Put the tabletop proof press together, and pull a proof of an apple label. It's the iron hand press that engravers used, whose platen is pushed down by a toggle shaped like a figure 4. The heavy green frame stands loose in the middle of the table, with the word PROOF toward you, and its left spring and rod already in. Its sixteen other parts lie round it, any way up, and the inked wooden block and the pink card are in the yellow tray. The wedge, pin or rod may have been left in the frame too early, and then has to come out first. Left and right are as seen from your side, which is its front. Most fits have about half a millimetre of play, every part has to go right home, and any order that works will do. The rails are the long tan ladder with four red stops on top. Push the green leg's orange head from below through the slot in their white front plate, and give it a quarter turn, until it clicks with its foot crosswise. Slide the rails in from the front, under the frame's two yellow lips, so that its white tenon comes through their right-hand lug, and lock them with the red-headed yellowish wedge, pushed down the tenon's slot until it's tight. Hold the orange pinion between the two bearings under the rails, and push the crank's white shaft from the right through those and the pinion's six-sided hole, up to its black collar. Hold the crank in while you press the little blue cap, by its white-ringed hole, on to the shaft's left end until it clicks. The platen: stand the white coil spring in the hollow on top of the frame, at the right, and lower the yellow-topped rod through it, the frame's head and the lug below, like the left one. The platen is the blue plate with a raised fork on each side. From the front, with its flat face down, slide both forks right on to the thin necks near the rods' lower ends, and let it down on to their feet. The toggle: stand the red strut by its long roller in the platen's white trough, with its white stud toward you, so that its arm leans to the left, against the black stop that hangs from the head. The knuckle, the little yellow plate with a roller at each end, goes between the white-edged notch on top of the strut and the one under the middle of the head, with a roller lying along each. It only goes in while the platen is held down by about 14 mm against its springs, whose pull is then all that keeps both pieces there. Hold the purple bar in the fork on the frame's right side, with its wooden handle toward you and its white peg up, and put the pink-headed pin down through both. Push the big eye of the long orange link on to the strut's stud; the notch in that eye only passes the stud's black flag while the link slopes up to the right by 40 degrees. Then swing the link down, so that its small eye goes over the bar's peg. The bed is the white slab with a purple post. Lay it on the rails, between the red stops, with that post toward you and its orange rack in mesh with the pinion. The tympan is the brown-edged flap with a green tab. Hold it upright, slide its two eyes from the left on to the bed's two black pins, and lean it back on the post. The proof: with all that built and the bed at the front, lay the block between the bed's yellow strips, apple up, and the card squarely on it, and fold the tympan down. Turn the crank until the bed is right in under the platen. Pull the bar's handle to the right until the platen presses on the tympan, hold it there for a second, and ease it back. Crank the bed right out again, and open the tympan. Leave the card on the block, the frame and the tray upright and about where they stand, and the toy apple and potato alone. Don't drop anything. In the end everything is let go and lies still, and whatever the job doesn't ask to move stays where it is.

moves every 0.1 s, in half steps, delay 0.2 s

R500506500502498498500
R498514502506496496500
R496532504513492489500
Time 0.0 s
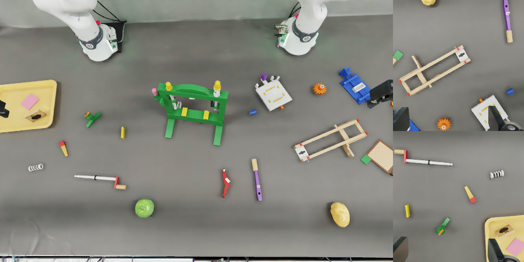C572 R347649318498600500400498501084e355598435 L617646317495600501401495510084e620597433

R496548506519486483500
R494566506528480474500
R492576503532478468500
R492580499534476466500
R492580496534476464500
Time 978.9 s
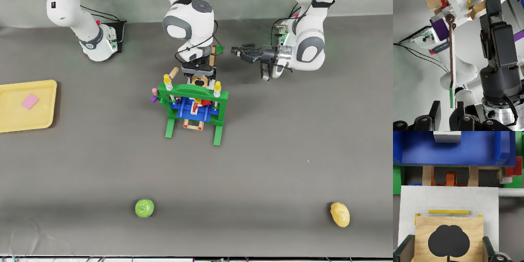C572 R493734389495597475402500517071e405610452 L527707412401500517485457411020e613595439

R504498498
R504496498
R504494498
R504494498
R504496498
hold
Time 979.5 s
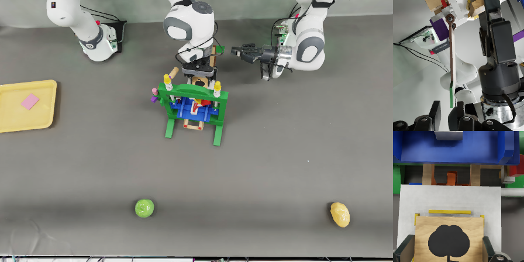C572 R493735389496597475401500517071e406611452 L527707412401500517485457411020e613595440

hold
hold
hold
hold
hold
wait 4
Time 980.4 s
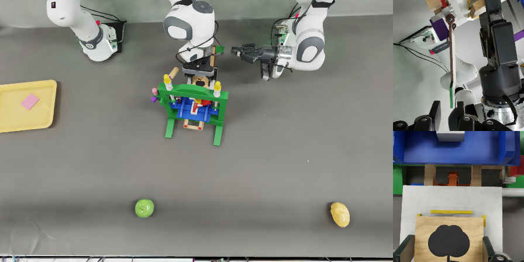C572 R494735389496597475402500518071e406611452 L527707412401500517485457411020e613595440

R498500498
R498500498
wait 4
R498500500498500500490
hold
R498500500494500500490
R498500500492500499490
R498500500492500499490
R498500500492498501490
R498500498492498501490
R498498496492498501490
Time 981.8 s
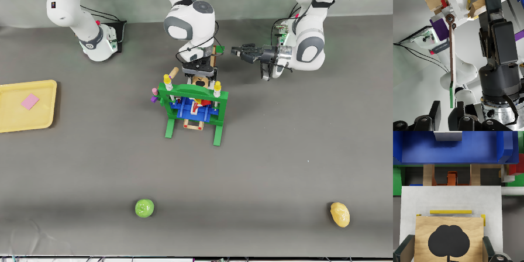C572 R494735389495597475402500520071e406611452 L527707412401500517485457411020e613595440

R496498494492498501490
R498498496494498500490
hold
hold
R496502502
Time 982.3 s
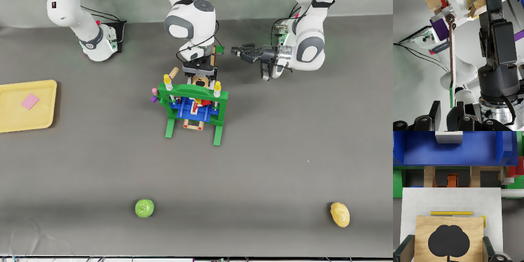C572 R494735389495596472402500519071e406611453 L527707412401500517485457411020e613595440

R496502502
hold
hold
hold
hold
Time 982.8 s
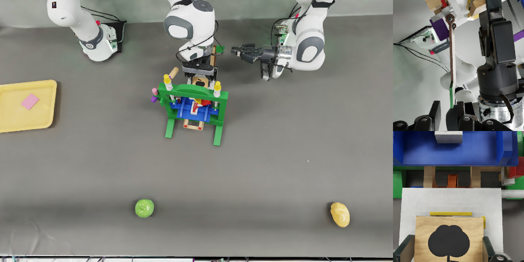C572 R493736388495596471402501519071e406611453 L527707412401500517485457411020e613595440

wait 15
R500502500
R500504500
R500506500
R500510500
R502512500
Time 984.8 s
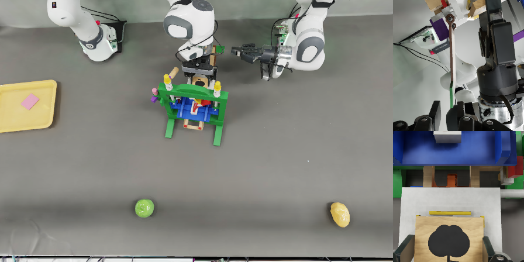C572 R493735389495596471402501519071e406611453 L527707412401500517485457411020e613595440

R502512500
R504514498
R506512498
R506512496
R508512497
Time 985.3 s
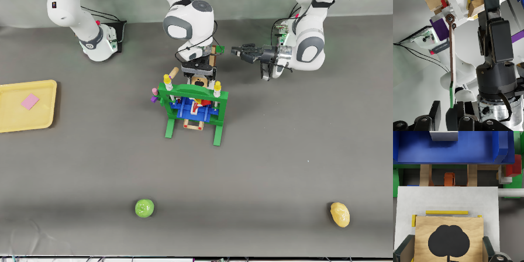C572 R492736389495596472402500519071e406611453 L527707412401500517485457411020e613595440

R508510497
R508510497
R508510497
R506510496
R506510496
R504510496
R504510496
R504510496
R504510496
R506508494
R506508494
R508506493
R508506493
R508508493
R508508493
R508508495
R510508495
R510508495
R510508493
R512508493
R511508491
R511508491
R511508491
R509510491
R509510491
R507510490
R509510491
R508510493
R508508493
R508508493
R508508493
R508508493
R508508493
R508508493
R508508493
R508508493
R508508493
R508508493
R508508493
R508508493
R508506493
R508506495
R506504494
R506502494
R506502494
R506500496
R506500496
R504500496
R506500496
R504500496
R504500496
R504500496
R504500496
R506500496
R504500496
R504500496
hold
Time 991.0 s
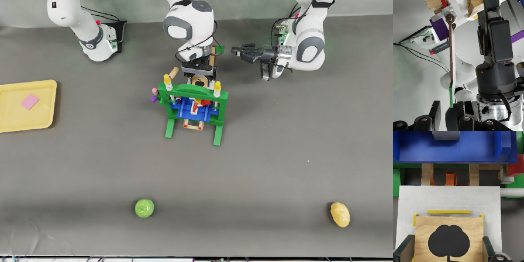C572 R493736389496596471402501518071e406611453 L527707412401500517485457411020e613595440

hold
hold
R500496502
R500492502
R500492502
